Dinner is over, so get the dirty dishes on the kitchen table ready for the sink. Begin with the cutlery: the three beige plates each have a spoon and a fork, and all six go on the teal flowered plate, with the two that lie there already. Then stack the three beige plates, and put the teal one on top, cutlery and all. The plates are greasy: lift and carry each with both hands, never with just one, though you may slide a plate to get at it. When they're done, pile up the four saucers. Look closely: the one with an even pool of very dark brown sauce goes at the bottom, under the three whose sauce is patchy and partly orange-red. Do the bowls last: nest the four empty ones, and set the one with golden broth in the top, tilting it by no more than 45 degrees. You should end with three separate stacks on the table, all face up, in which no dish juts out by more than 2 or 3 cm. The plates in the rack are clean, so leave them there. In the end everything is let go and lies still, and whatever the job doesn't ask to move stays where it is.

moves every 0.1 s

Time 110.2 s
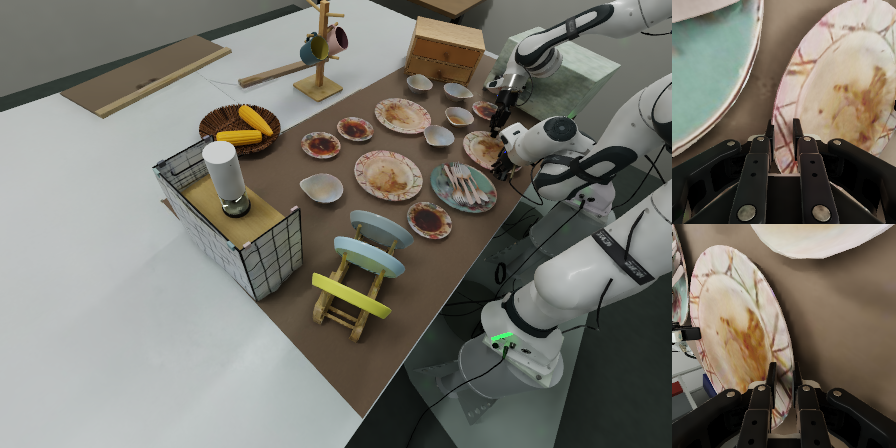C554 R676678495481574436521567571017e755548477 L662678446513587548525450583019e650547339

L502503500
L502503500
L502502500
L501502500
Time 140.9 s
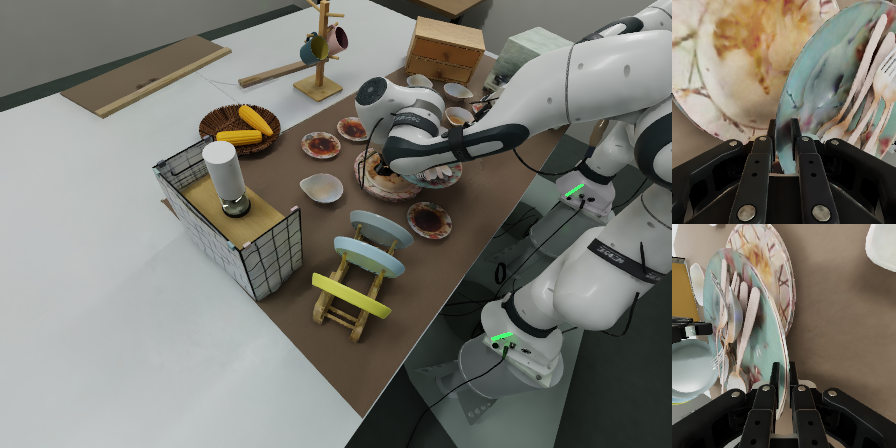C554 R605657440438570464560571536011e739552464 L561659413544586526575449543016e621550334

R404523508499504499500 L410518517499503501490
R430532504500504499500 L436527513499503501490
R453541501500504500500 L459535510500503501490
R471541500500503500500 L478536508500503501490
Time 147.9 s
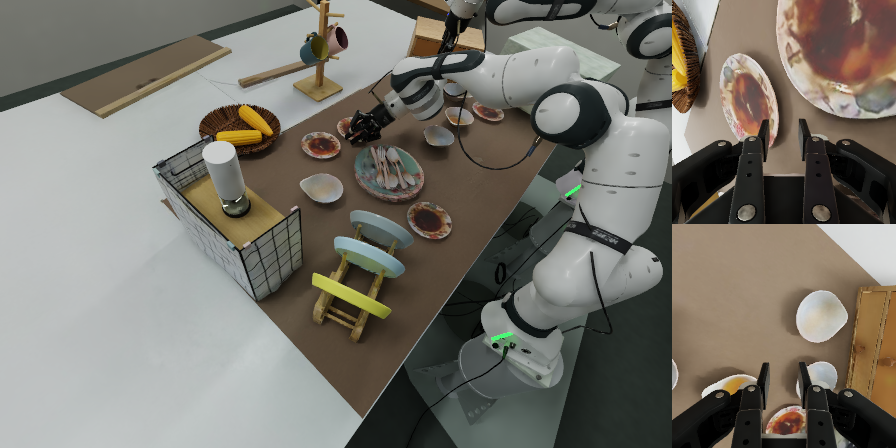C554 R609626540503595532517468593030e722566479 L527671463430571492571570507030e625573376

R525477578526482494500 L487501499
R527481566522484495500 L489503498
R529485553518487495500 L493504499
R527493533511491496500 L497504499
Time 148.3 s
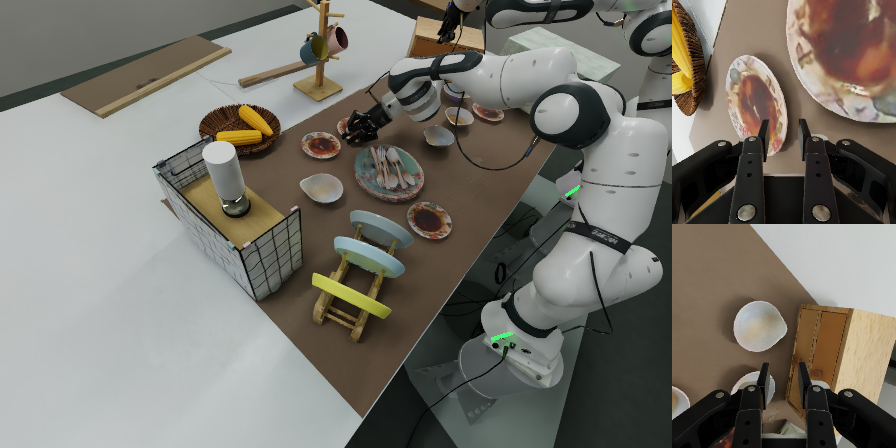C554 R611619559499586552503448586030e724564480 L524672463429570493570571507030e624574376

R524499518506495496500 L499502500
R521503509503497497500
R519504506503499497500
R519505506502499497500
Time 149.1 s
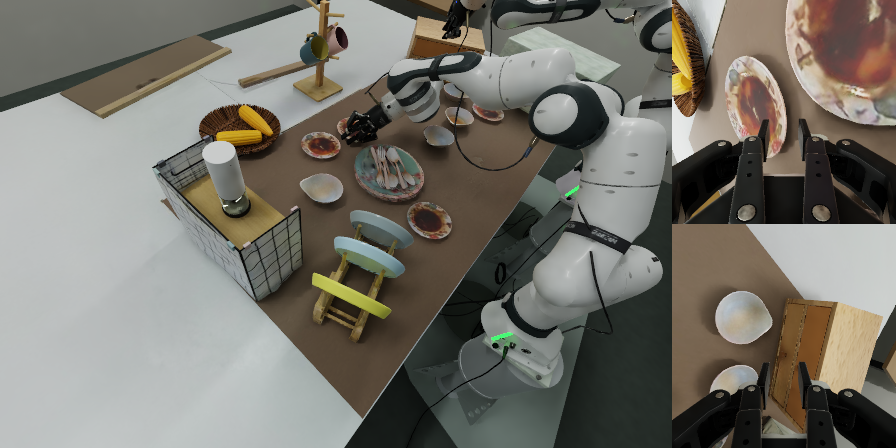C554 R616617562499583556499444583030e728561479 L524672463429570493570571507030e624574376

R505510499
R501507500
R499503500
R498500501
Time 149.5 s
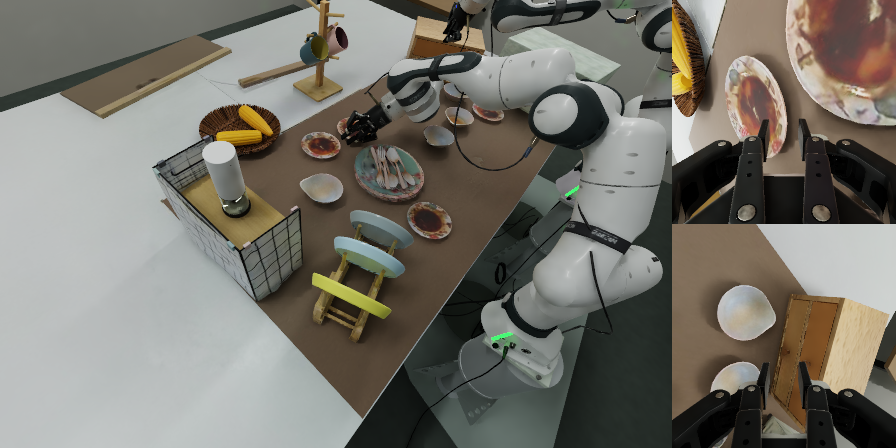C554 R617619562500583555498445583030e729560479 L524672463429570493570571507030e624574376

R498499501
R498499501
R498499501
R498499501
R498499501
R498499501
R498499501
R498499501
R498499501
hold
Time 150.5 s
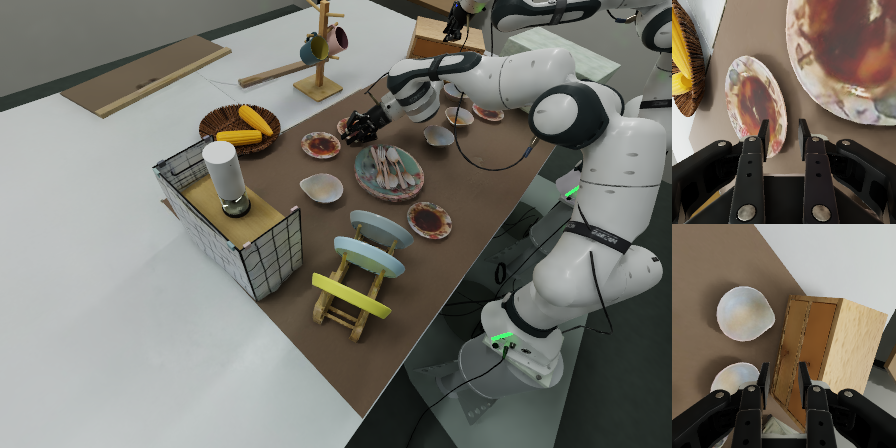C554 R617618562500583555498445583030e729560479 L524672463429570493570571507030e624574376

hold
hold
R499502500
R499502500
hold
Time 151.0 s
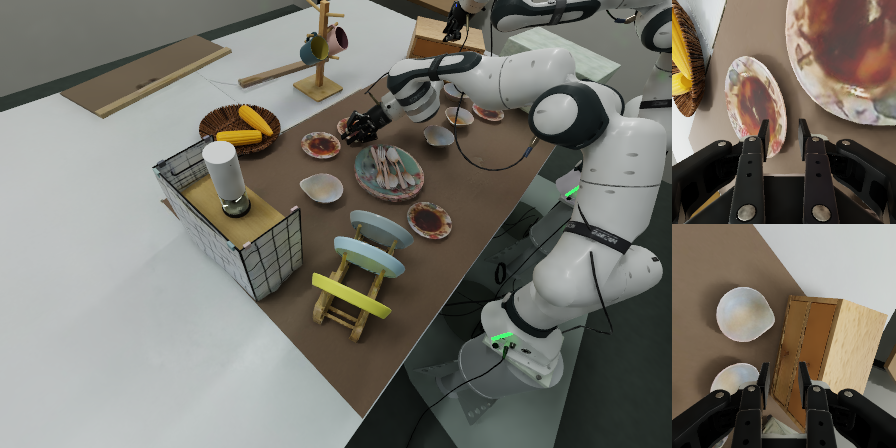C554 R617619562500583555498445583030e729560479 L524672463429570493570571507030e624574376

hold
hold
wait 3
L494506497
L487511494499499499500
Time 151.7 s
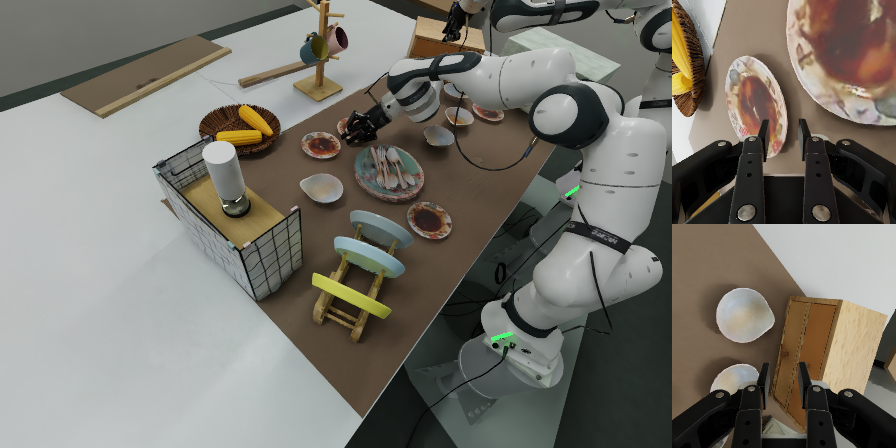C554 R616619562500583555498445583030e729561479 L524672463429570493570571507030e624574376

L485513494
L485515496
L488515500
L491513505
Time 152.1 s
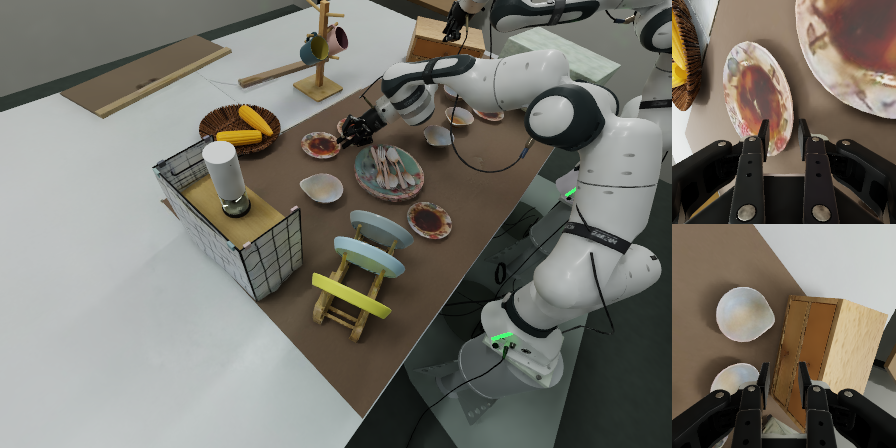C554 R617619562500583555498445583030e729561479 L520674459430571490570571508030e622575376

L490512507
L489510508
L486509508
L485509508
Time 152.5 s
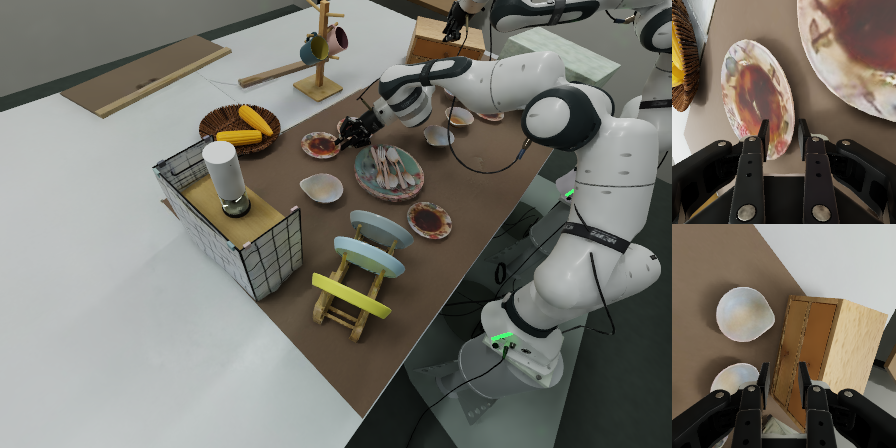C554 R617619562500583555498445583030e729561479 L518675459430571490570571508030e621576376

L487508508
L491508509
L494508509501502500470
L495507510501502500470
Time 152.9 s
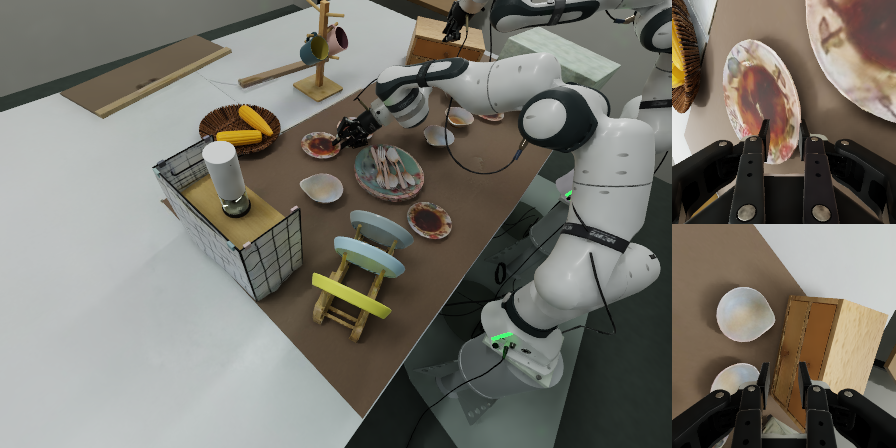C554 R617619562500583555498445583030e729561479 L517676459430571491570571508021e620577377

L496507509501502500471
L496506509501502500488
L497506507500502500492
L498506505500501499492
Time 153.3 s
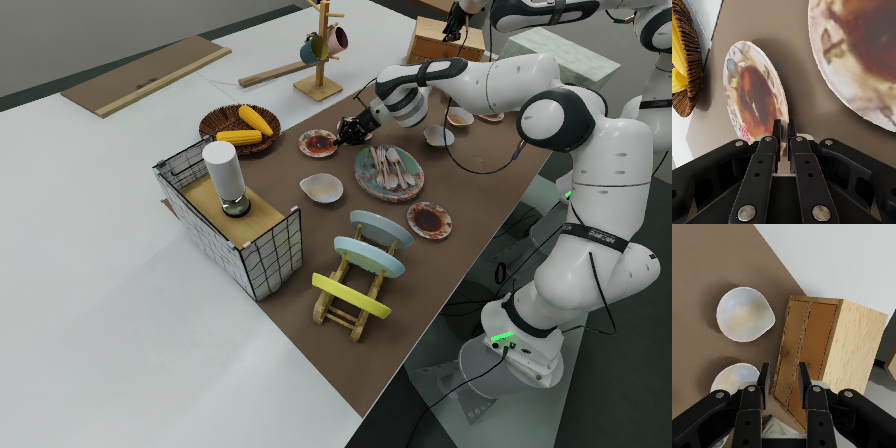C554 R617619562500583555498445583030e729561479 L516676460429570492570571508008e620577377

L499492503500501502492
L500478501499500505492
L500453499499500509492
L501430498498500514492
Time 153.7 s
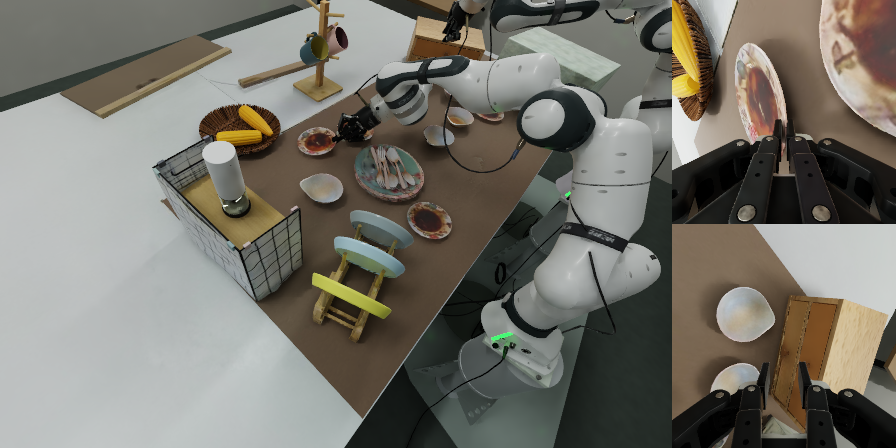C554 R617619562500583555498445583030e729561479 L514671463426567493567574506005e621577377

L516420484498495516494
L531419470498490516500
L551441453498485513500
L565462439498482509500
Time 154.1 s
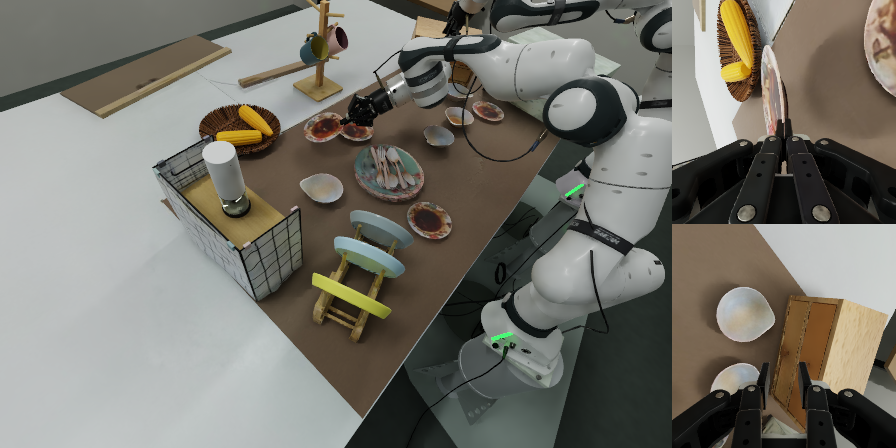C554 R617619562500583555498445583030e729561479 L521652459418556486556583509003e629570374

L571480430499481506500
L572487426499480505498
L571489424499480505498
L571488424499480505498
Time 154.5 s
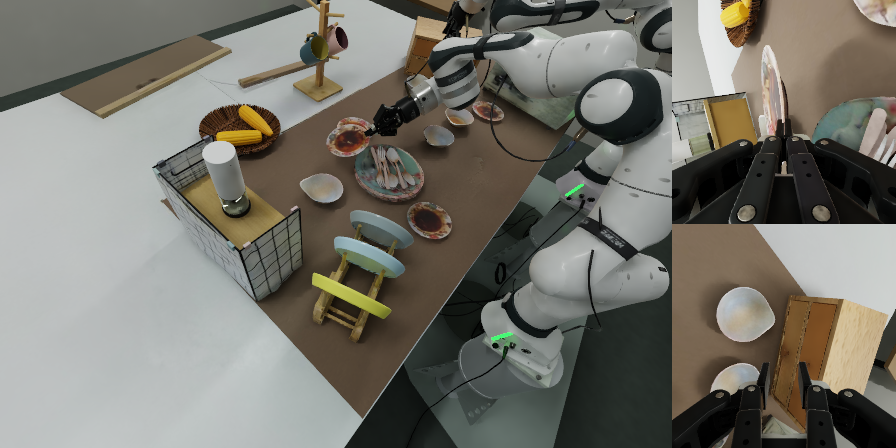C554 R617619562500583555498445583030e729561479 L541651444420552469549586516003e638562367

L573488425500480504498
L574488426500480503498
L574488427500480503498
L574488427500480503498
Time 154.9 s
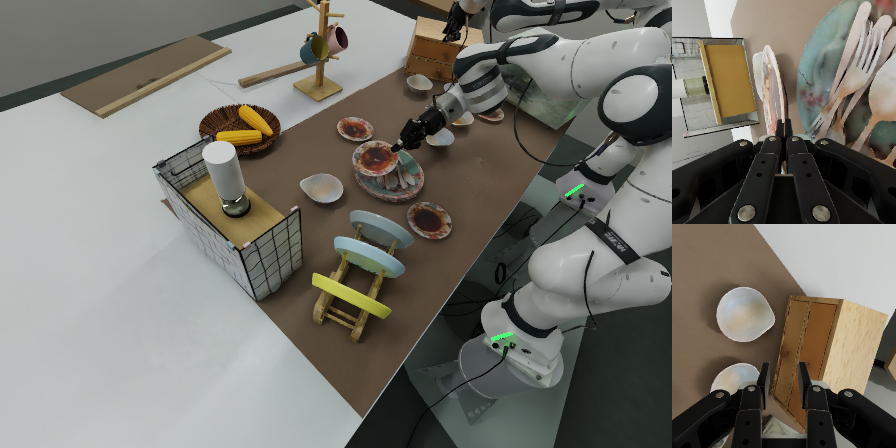C554 R617619562500583555498445583030e729561479 L558651429425548456543587522003e642557361

L573488428500480503498
L572488428500480503498
L572488429500480503498
L571487430499480504498
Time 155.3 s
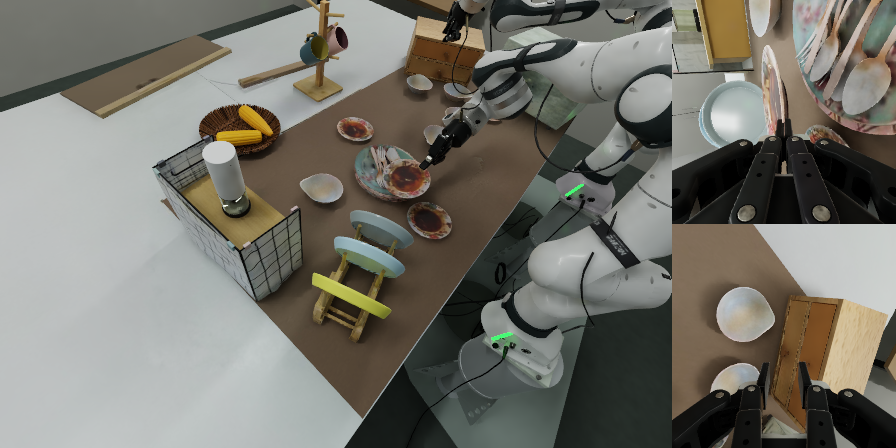C554 R617619562500583555498445583030e729561479 L582651410435546439536589529003e646553355

L562496437499483504498
L552505445499486504498
L535519458500490503498
L521528469500493503498
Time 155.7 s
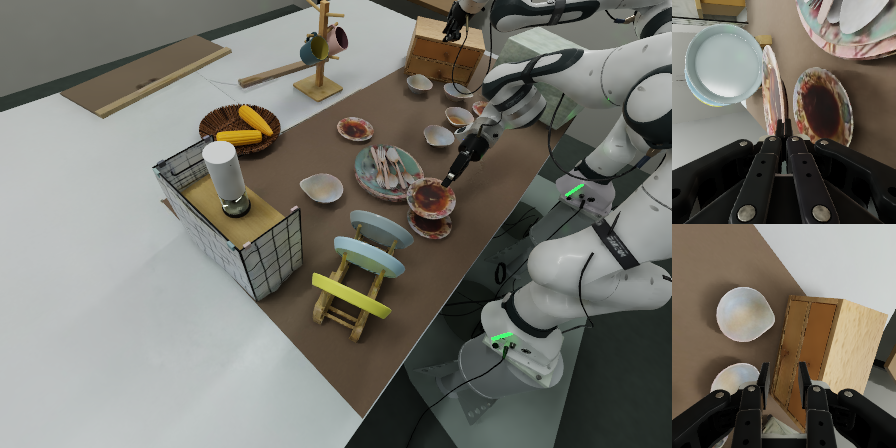C554 R617619562500583555498445583030e729561479 L596656398443545431531589532003e647552353

L511533479500496503498
L506537486501497503498
L505533490501498503498
L505528492501498503498
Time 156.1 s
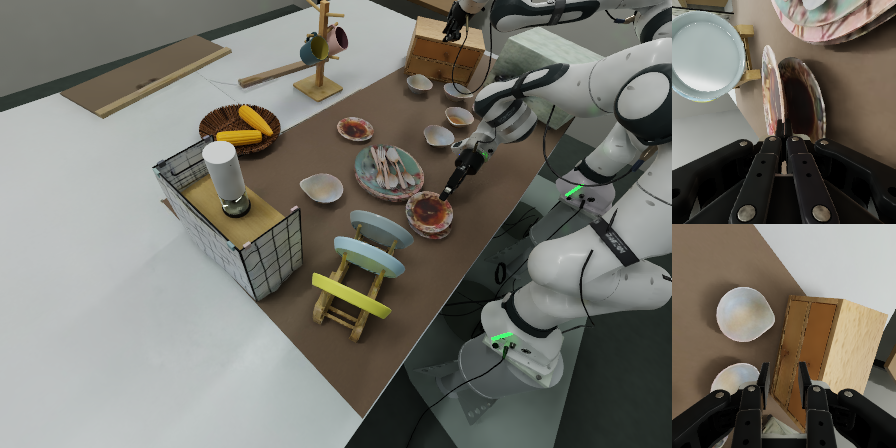C554 R617619562500583555498445583030e729561479 L598667396443544431530590532003e648555358

L504520493501498502498
L504514493501497502498
L504506494501497502498
L504503495502497501498
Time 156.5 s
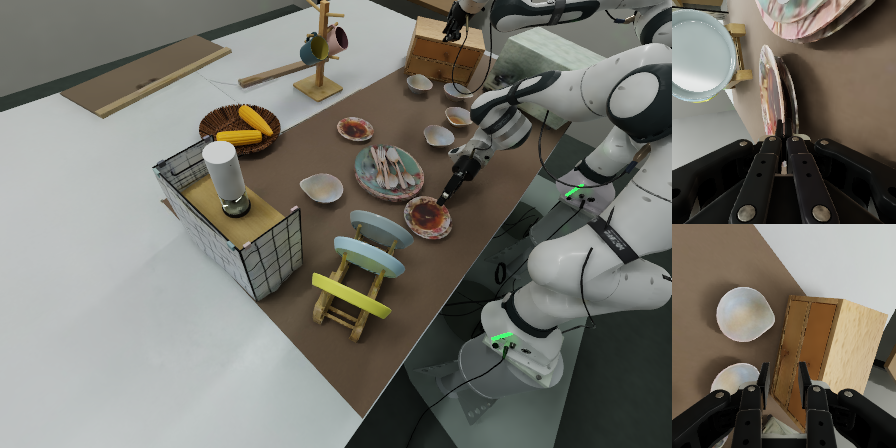C554 R617619562500583555498445583030e729561479 L598672396442543430529590531003e649557361

L504502495502497501498
L504501495502498501498
L504501495502498500498
L504501495
L504501495
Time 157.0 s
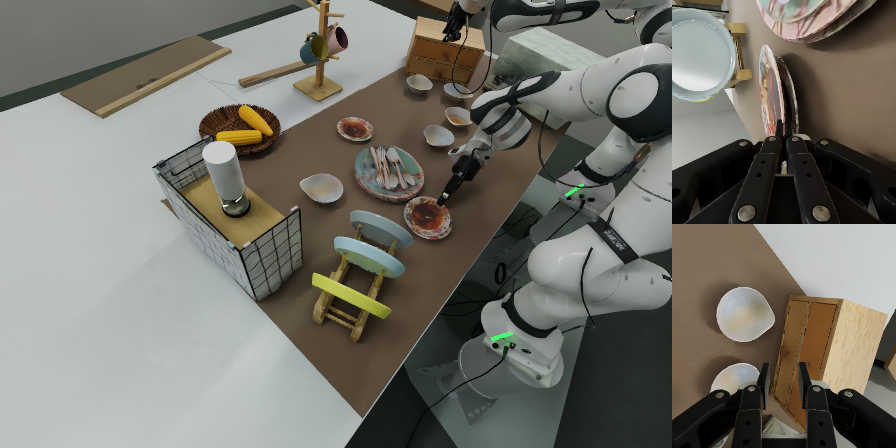C554 R617619562500583555498445583030e729561479 L598672395443543430528590532003e649557361

L504501495
L503501495
L502500495
L502500496
